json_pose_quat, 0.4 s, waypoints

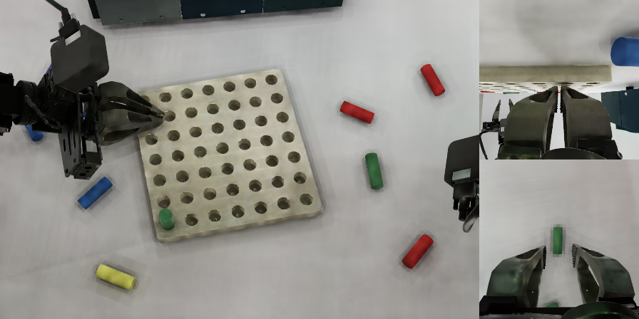R 230 -344 46, -13 -42 -90, -97 26 2, 31. L 361 106 27, 17 -82 -55, 98 20 0, 2. Camera -1 5 702, 42 0 -91, 0 -100 0
{"right": {"position": [0.230, -0.344, 0.046], "rotation": [0.186, 0.594, -0.772, 0.131], "gripper": 0.031}, "left": {"position": [0.361, 0.106, 0.027], "rotation": [0.368, 0.558, 0.681, -0.299], "gripper": 0.002}}

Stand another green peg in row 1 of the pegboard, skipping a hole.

{"right": {"position": [0.229, -0.348, 0.028], "rotation": [0.201, 0.586, -0.771, 0.147]}, "left": {"position": [0.353, 0.106, 0.016], "rotation": [0.351, 0.559, 0.690, -0.296]}}
